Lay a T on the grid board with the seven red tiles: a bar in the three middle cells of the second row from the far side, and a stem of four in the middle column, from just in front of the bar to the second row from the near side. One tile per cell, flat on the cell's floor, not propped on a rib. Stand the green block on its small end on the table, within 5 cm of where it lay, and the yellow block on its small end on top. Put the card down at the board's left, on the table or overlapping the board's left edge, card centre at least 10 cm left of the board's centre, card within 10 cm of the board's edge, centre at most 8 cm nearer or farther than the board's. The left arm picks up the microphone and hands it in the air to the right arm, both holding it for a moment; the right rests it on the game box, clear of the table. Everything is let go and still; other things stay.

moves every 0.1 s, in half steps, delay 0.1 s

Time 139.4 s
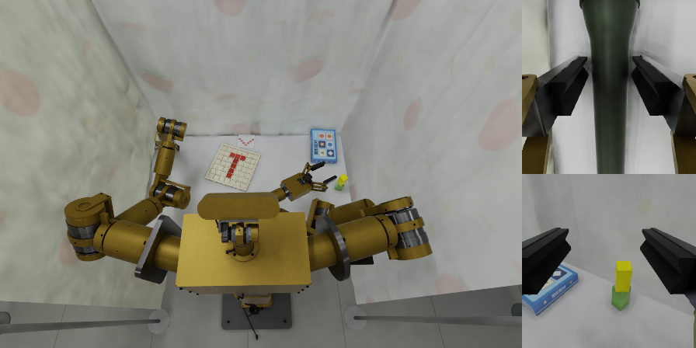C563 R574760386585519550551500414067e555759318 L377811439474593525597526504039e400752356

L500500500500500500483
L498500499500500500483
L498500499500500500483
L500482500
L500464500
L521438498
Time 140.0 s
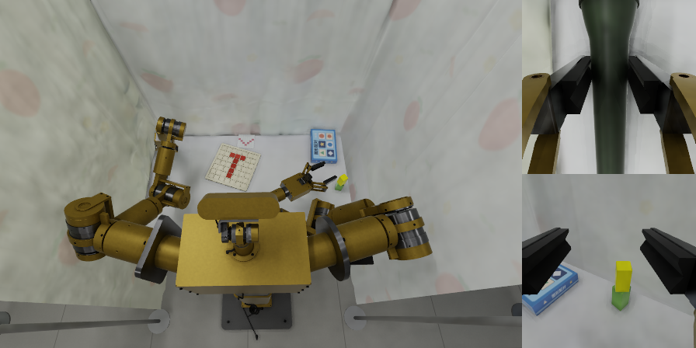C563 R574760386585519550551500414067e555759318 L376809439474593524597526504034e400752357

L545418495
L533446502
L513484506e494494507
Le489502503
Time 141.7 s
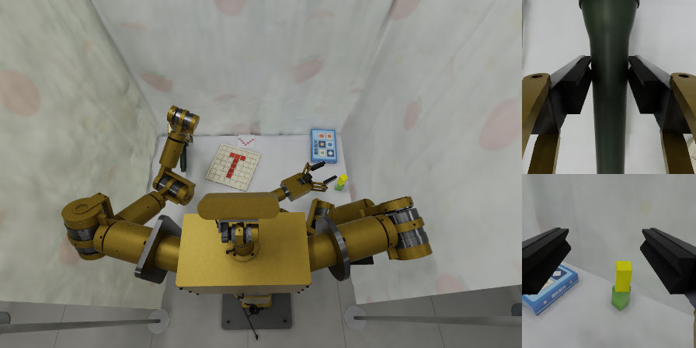C563 R574760386585519550551500414067e555759318 L403793440482595527598514515034e406743362

L608472487503488489490e527472506
L607474478502486488490e525472506
L598476471501486490490e525470506
L589476468500486494490e526472504
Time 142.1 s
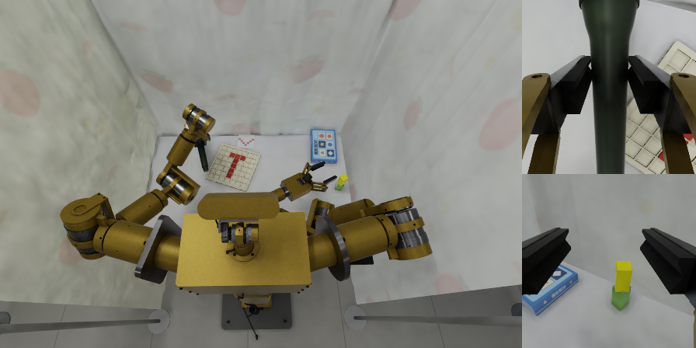C563 R574760386585519550551500414067e555759318 L427788436488596527596505527034e411736364

L577480467499486496490e526470504
L566482468499488496490e523474501
L553486468499488498490e521478500
L539488474499490498490e516482501
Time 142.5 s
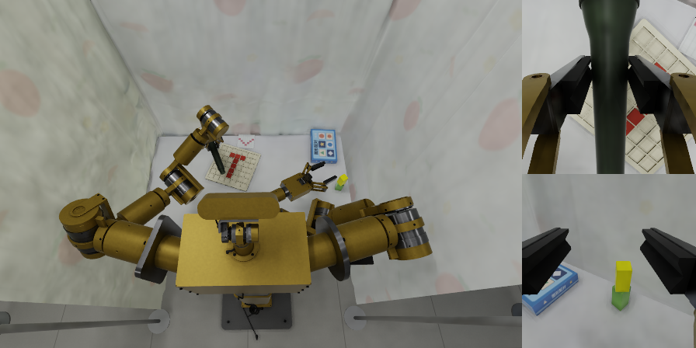C563 R574760386585519550551500414067e555759318 L442784429489596524592501538034e416731365

L529490481500494500490e511488499
L516494488500496500490e506492500
L506498495e502498499
hold
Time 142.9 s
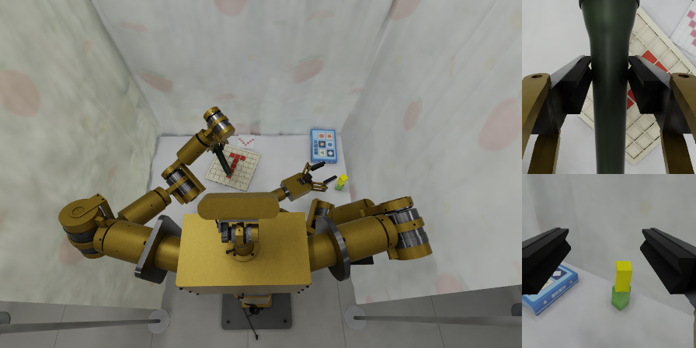C563 R574760386585519550551500414067e555759318 L447783425488597523590501543034e418729365

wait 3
R496500505500498500500e502500501
R487504517498494501500e500498506
R472510531493488502500e498496512
R457514546489482503500e497494518
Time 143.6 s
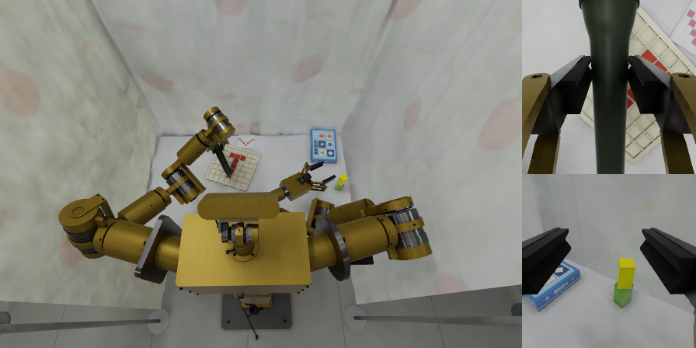C563 R573762388583521552553499415067e555759319 L447783425488597523590501543034e418729365

R443518556486476504500e498492522
R431522563486472504500e498490527
R417524569484466506500e497488532
R402524571484462506500e495484536
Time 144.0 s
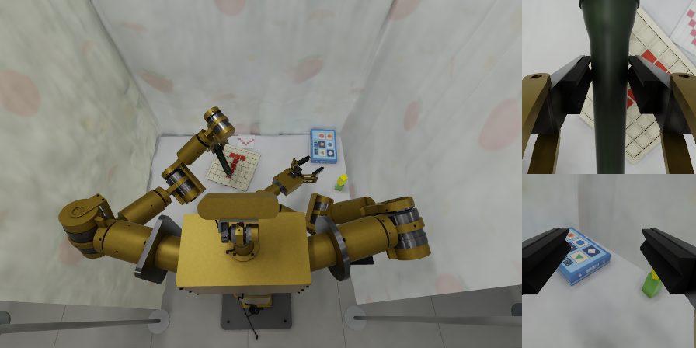C563 R559767400570530564569491428067e554757324 L447783425488597523590501543034e418729365

R388522567484460506500e493480538
R375522561481458507500e490478539
R366520552483456507500e492476539
R361514540484454506500e494474540
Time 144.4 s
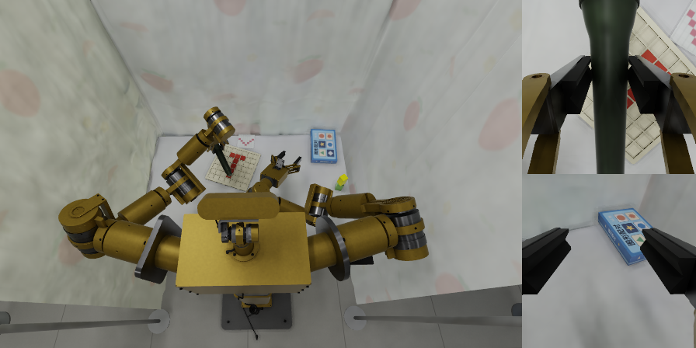C563 R533774414545544578589487456067e553753332 L447783425488597523590501543034e418729365

R358512528484454506500e494474540
R357506516485454508500e494472540
R360502502487454509500e497472539
R366500489488456507500e495470536
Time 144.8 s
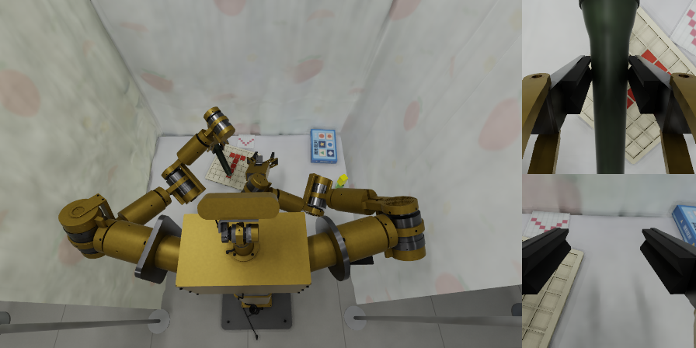C563 R501778418513556582599488492067e551748340 L447783425488597523590501543034e418729365

R377496480488460505500e494470534
R387490472489462507500e495470530
R398488465491466508500e496474526
R414488466492470506500e495476524
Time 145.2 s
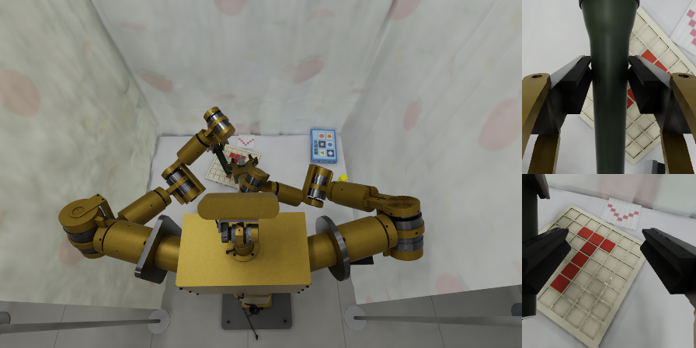C563 R474778412485564576597494524067e551742346 L447783425488597523590501543034e418729365

R429488466493474504500e496478520
R444488471494480505500e497482516
R459488475497484503500e497488510
R479492487499492502500e498492506
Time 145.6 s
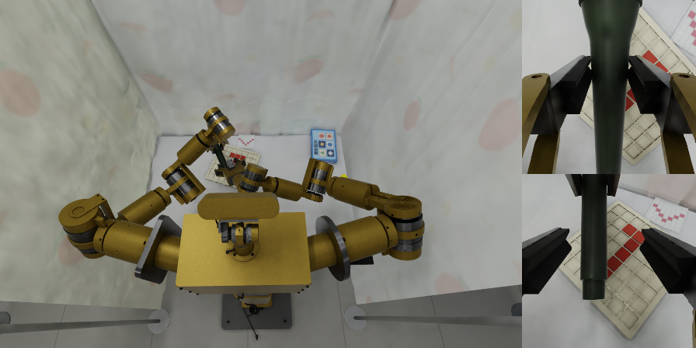C563 R460776404470567568591499541066e550738350 L447783425488597523590501543034e418729364

R493498496e499496502
hold
hold
hold
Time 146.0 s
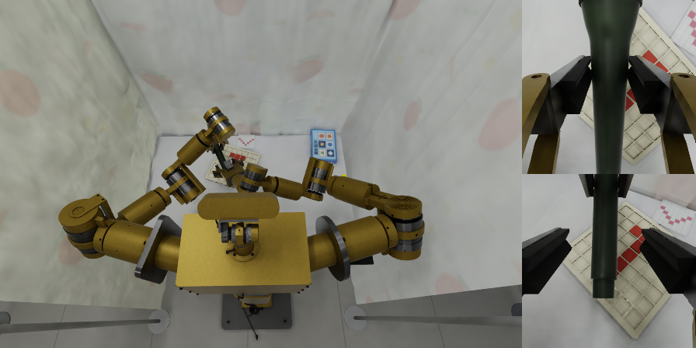C563 R458775403468567567590500544066e550738351 L447783425488597523590501543034e418729364

hold
R491516516e499500498
R477546541504502501500e496504493
R479554542e497506491
R492530519e496502493
R499508502
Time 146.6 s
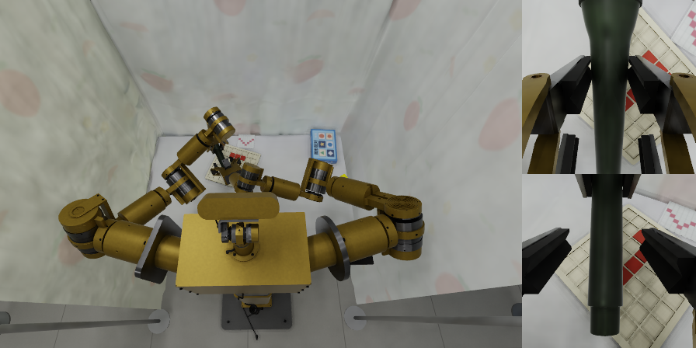C563 R454782410468565569590499543066e550738350 L447783425488597523590501543034e418729364

hold
hold
hold
R500500500502502501460
R500500500502502501460
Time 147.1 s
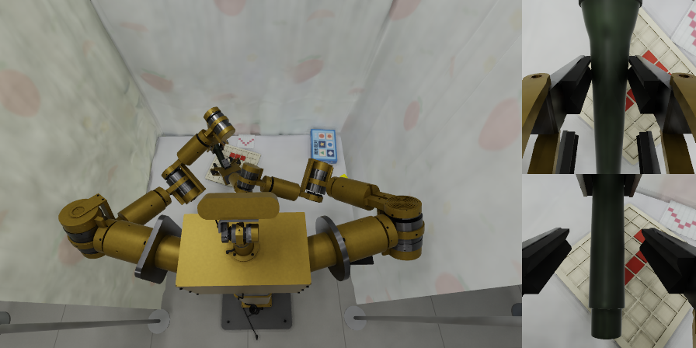C563 R454783410468565569590500543060e550738350 L447783425488597523590501543034e418729364

R501500498500500500462
R500500500500500500481
R499500502500500500486
R500500500500500500486
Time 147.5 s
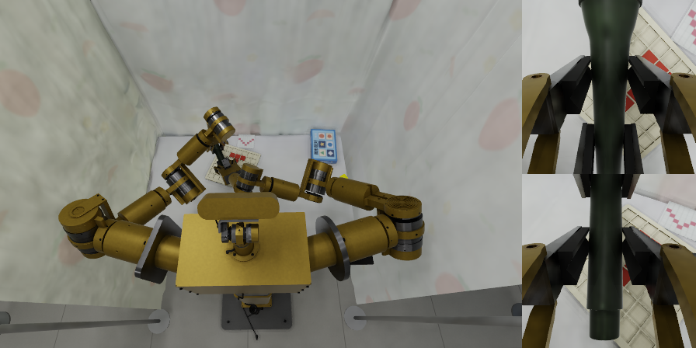C563 R454783410468565569591500542031e550738349 L447783425488597523590501543034e418729364

R500500500500500500486
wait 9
L500500500500500500535
L500500500500500500535
L500500500500500500528
L500500500500500500509
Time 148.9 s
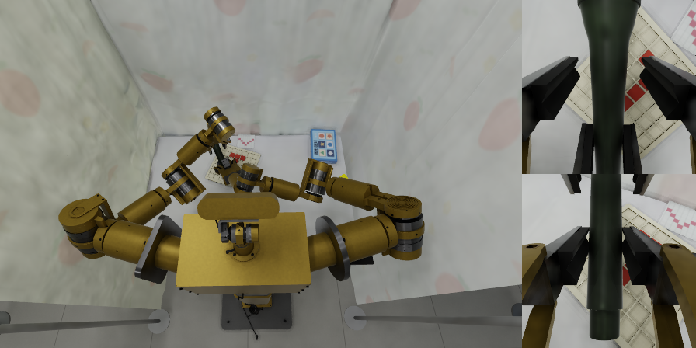C563 R454783410468565569591500542031e550738349 L447783425488597523590501543063e419728365

hold
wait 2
L504476495
L506452487
L504432499
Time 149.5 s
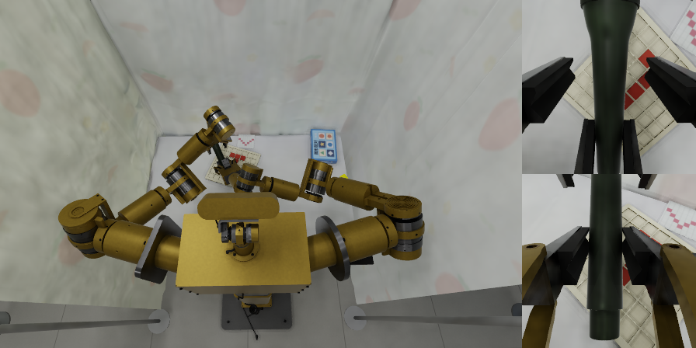C563 R454783410468565569591500542031e550738349 L447779424488597523590501543067e419726365

L502422509e490436534
L491422529e477426541
L472426550
L483458530
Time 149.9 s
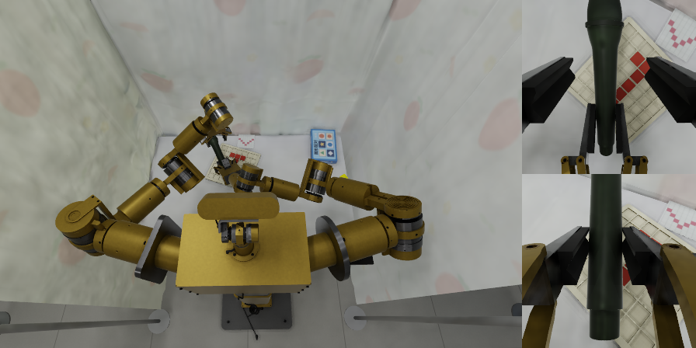C563 R454783410468565569591500542031e550738349 L448765426488597523591501542067e418715370

L495486511
hold
hold
hold
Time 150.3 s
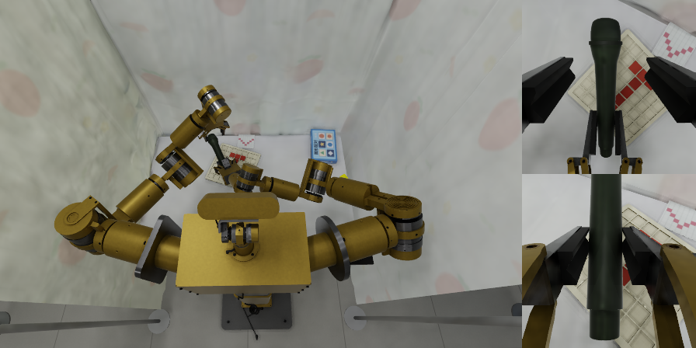C563 R454783410468565569591500542031e550738350 L446761429488596524591501542067e418711372

R506502502e503500503
R519504508499504502490e512500514
R539508518499510504490e525496528
R557512527499514504490e537492543
R577518536499516504490e550488555
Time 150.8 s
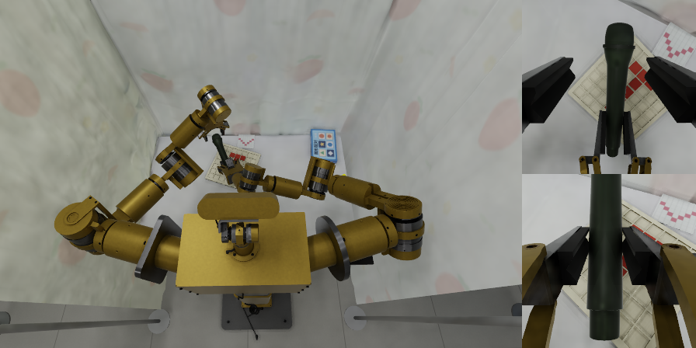C563 R459785412470566569593503537031e554738354 L446761429488596524591501542067e418711372

R600524543499520504490e565484563
R624530548497524503490e574478566
R648532549496528501490e582468568
R671532549497532497490e589460566
